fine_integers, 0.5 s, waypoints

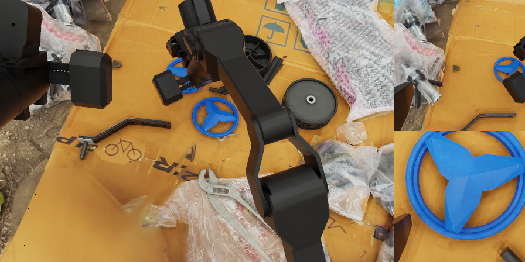R 511 49 21, 29 21 -94, 58 -81 0, 86. L 349 211 300, 79 1 -61, 0 -100 -1, 86. Camera 80 -8 700, 42 5 -91, 13 -99 0
51079,4915,2114,-28423,-9178,-5195,8600,34896,21147,30023,-28149,5,-13754,8591

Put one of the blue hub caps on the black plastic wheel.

51045,4982,1229,-28400,-9235,-5171,8580,34896,21153,30040,-28135,2,-13777,8600
